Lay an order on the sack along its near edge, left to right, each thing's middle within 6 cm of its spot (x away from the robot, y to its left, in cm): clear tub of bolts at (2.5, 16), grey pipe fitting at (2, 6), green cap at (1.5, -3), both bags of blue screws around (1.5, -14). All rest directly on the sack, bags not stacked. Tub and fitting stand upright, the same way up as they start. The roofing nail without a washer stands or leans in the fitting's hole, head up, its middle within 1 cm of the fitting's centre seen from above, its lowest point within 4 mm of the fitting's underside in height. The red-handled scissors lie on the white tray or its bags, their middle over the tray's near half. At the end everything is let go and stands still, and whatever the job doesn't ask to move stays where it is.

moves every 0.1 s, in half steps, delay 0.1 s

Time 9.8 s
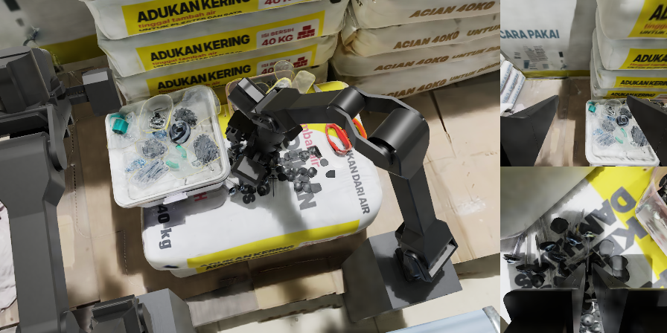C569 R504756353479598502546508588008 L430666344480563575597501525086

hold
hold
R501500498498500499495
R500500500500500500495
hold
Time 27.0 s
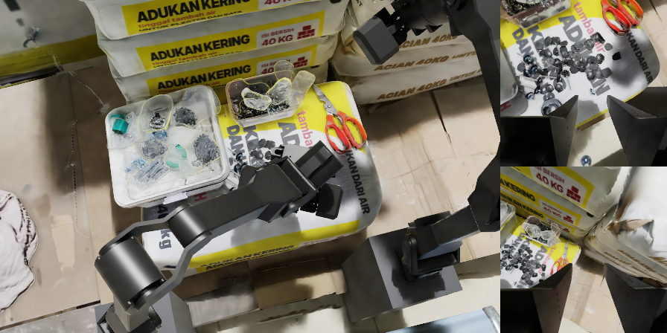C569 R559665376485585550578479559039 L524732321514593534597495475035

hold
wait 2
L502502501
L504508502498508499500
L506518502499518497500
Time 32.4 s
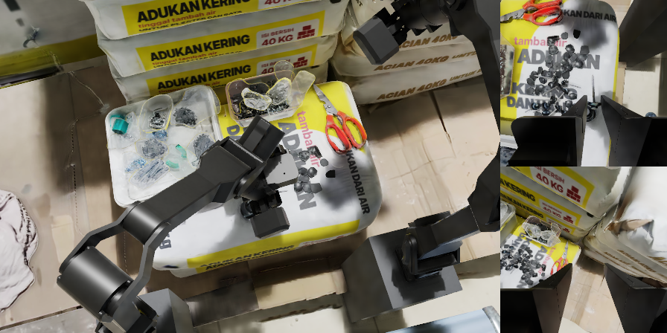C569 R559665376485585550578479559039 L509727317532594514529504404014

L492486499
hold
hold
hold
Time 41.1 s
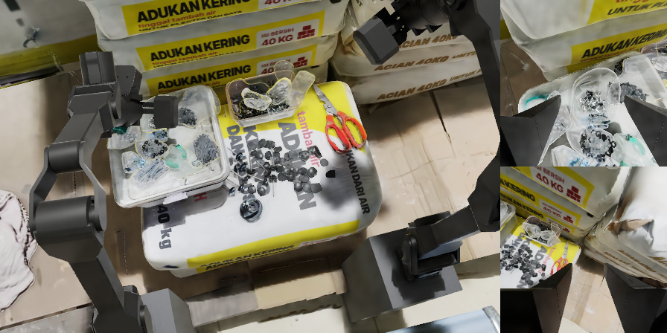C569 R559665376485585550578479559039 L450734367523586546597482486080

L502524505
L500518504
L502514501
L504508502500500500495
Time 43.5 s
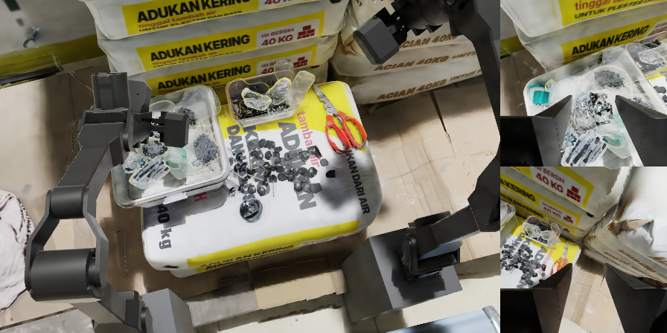C569 R559665376485585550578479559039 L455724357515582555598492484051

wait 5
L511496494
L532490474499500502500
L560488443497500503500
L581484414497498503500
L586488391497498503500
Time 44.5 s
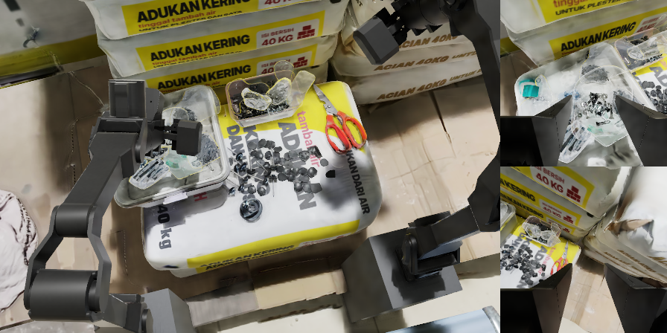C569 R559665376485585550578479559039 L465722347514583554598494483051

L578490379498500504500
L562498372502500505500
L542508377505498504500
L525512391506498500500
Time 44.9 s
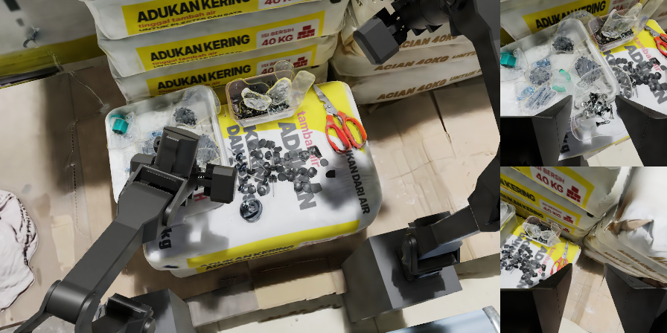C569 R559665376485585550578479559039 L479720322512583555599497483051

L513514412507500499500
L503516434507500499500
L499512461
L499504487
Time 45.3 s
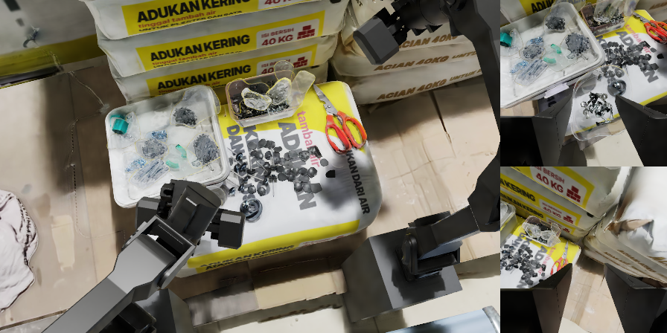C569 R559665376485585550578479559039 L480723309512580559599497484051

hold
hold
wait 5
L500506500
L505516504
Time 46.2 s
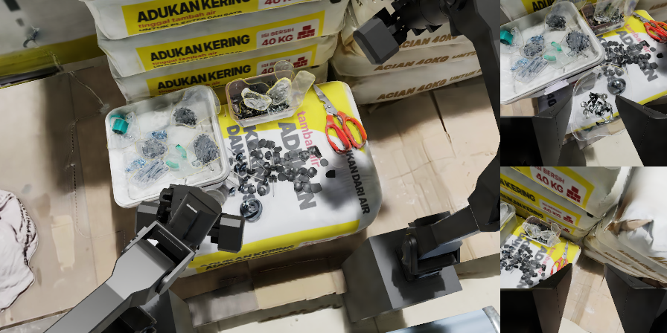C569 R559665376485585550578479559039 L480723309512580559599497484051

L508532508
L508542512
L507554509
L504560506
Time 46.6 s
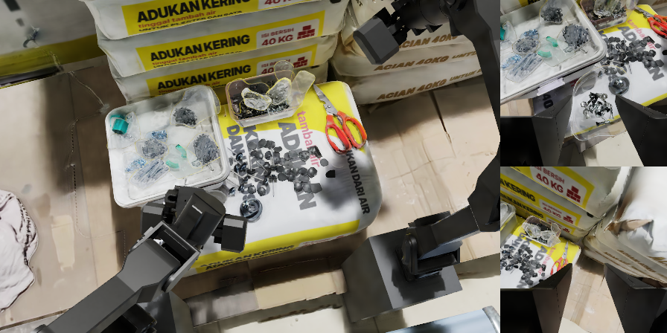C569 R559665376485585550578479559039 L481731310512580559599497484051

L502560501
L498558495
L494552493
L493542491
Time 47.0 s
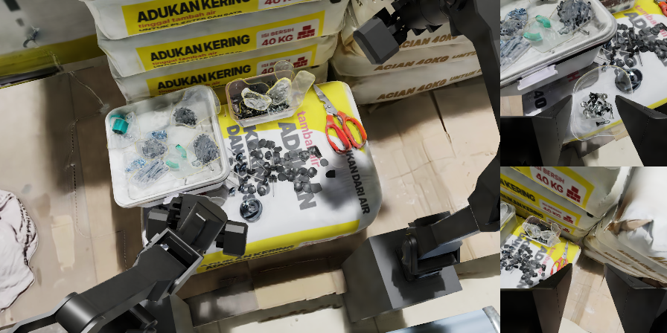C569 R559665376485585550578479559039 L481743310512580559599497484051

L493532491
L496518494
L499508497
hold
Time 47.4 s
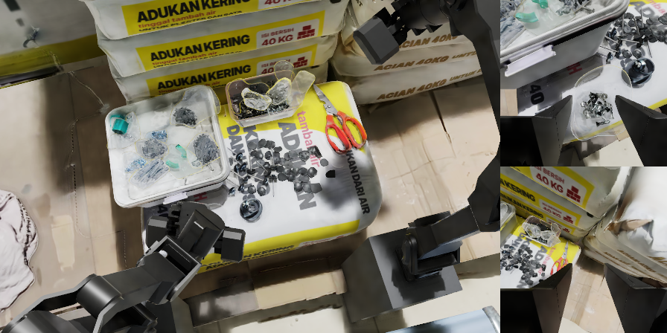C569 R559665376485585550578479559039 L480747309512580559599497484051

hold
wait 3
L500512500
L500524500
L500526500
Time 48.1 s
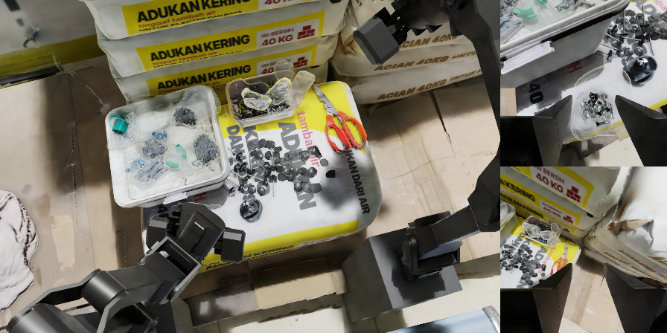C569 R559665376485585550578479559039 L480749309512580559599497484051

L500520500
L500516500
L500508500499500502516
L500504500500500500516
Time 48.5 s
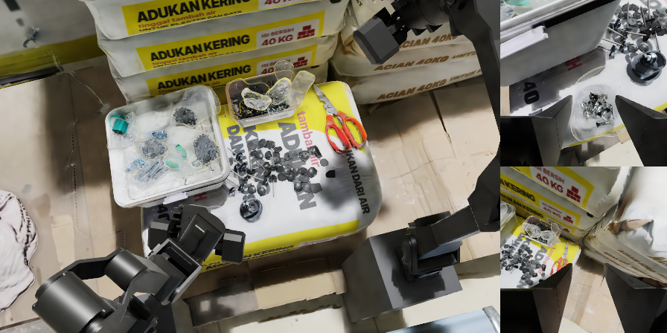C569 R559665376485585550578479559039 L480752309512579559599497484056

L499502497500500500510
hold
hold
hold
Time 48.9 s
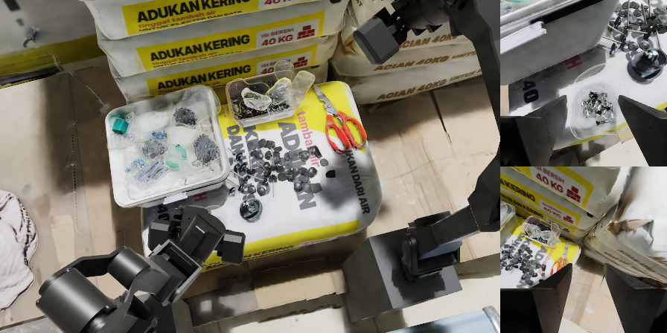C569 R559665376485585550578479559039 L480752309512580559599497484065

hold
L500466496
L496434488
L487418499493498501500
L485408520490494498500
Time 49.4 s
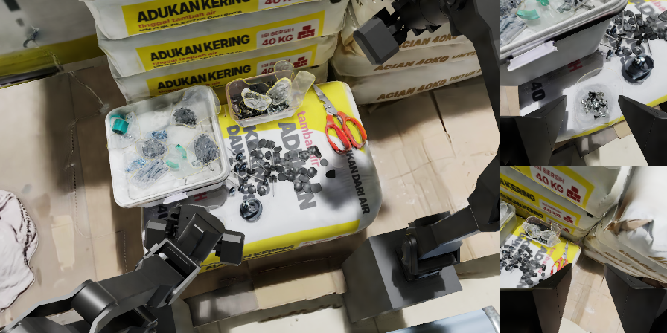C569 R559665376485585550578479559039 L479742308511580558599497485065

L475410544483488495495
L468418556475484492495
L467426558475484492490
L472436551477486493500
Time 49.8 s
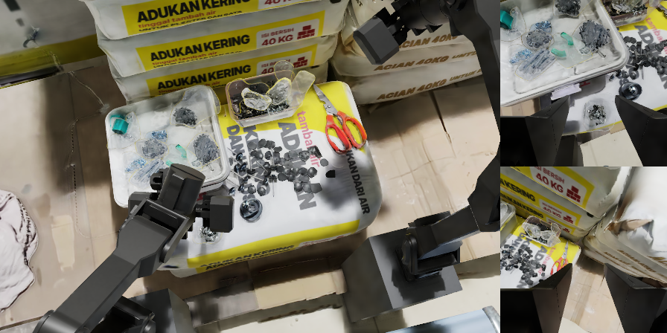C569 R559665376485585550578479559039 L474725318510588547599491495057

L483466530488492497500
L494490508
hold
hold
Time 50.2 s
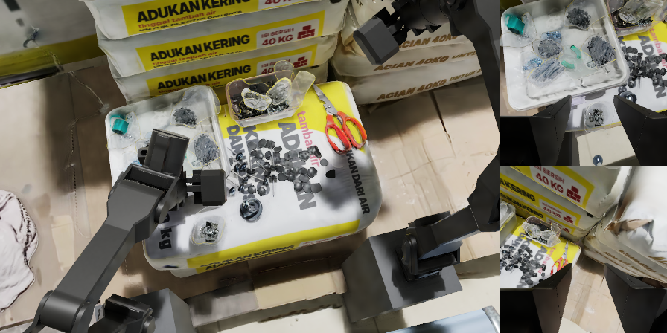C569 R559665376485585550578479559039 L472721322510590542599490499052

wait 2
L500500506498500499500
L495498522496496500500
L489500541489494500500
L482504560486492498500
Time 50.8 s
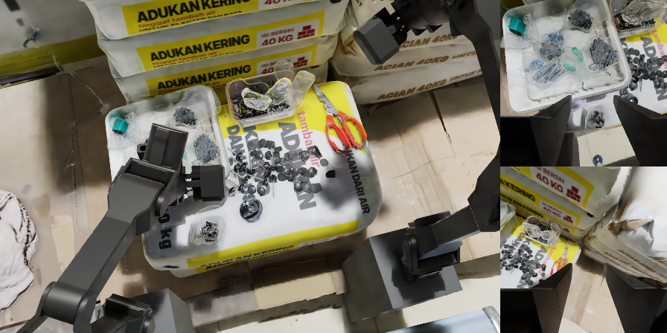C569 R559665376485585550578479559039 L471721326508592539599490502052

L473512575484490498500
L465522585482490497500
L458532586483488495500
L450542583483488495500
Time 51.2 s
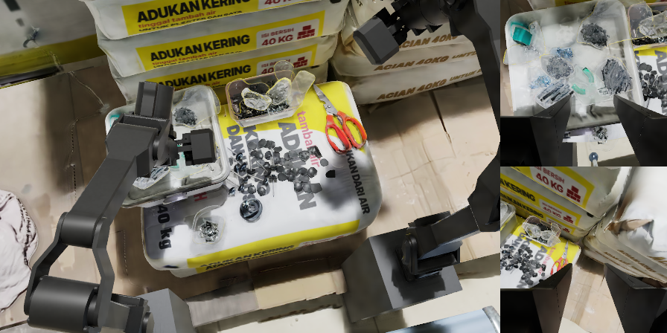C569 R559665376485585550578479559039 L464725342508596529599489511052

L448548574483490493500
L450546564486490492500
L459540546490492494500
L477528525493496497500
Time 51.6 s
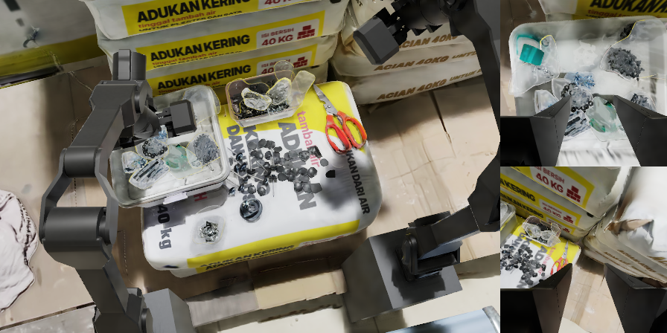C569 R559665376485585550578479559039 L454734355510598520597486520052

L491512511
hold
hold
hold
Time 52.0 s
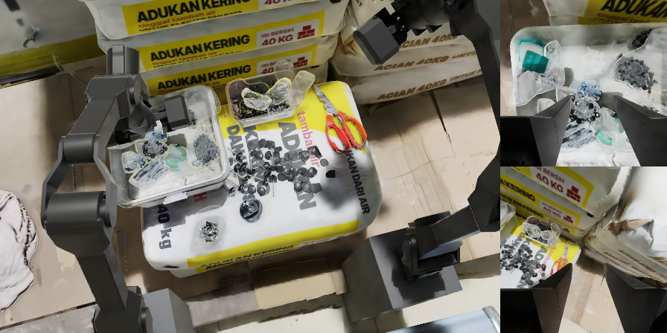C569 R559665376485585550578479559039 L453735357511598518597486520052

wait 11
L501512503502502501500
L500522506503506499500
L500524504501506498500
L501524503
L500526504
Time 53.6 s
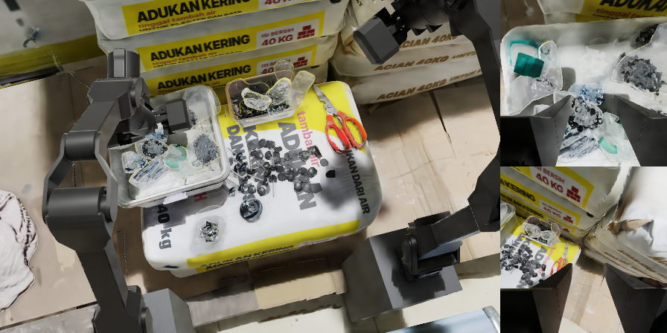C569 R559665376485585550578479559039 L453739357512598519597485517052

L501526503
L501520503
L499514502
L502510501500500500495
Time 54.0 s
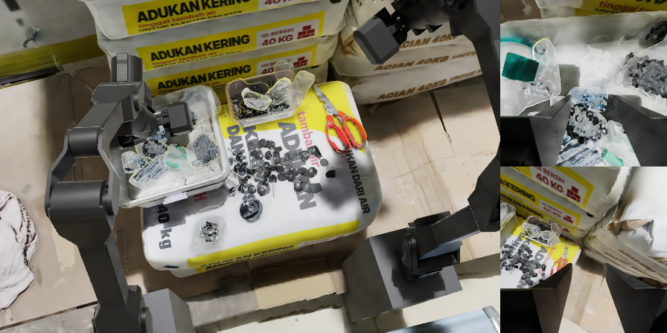C569 R559665376485585550578479559039 L454744358512598519597485517052

L500504500500500500495
L500502500499500502490
L499502497499500502490
L499502497500500500490
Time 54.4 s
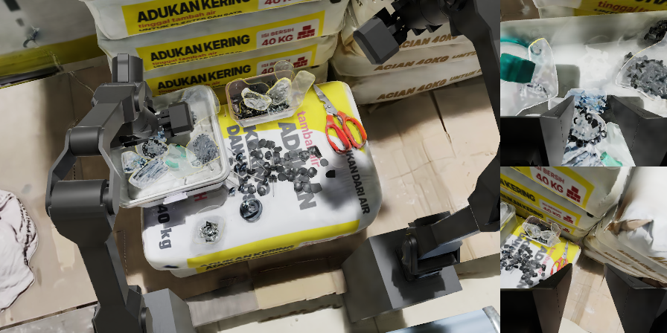C569 R559665376485585550578479559039 L454744358513597519597484516031

L497502497500500500490
L499502497499500502490
L498502499497498501490
L498502499498500499490
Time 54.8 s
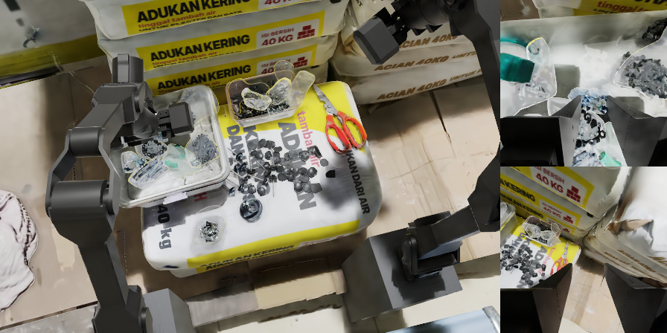C569 R559665376485585550578479559039 L454744358512597519597485516028

L500502500500500500495
L500500500500500500490
L501500498500500500495
L502500501500500500495
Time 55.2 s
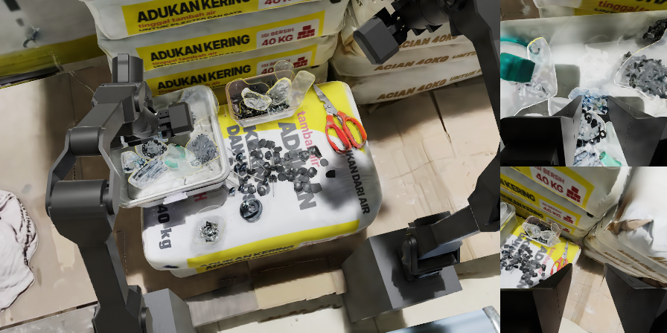C569 R559665376485585550578479559039 L454744358512597519597484517026

L500474500500500500495
L497448501500500500505
L520426499504512502500
L543420496506524502500
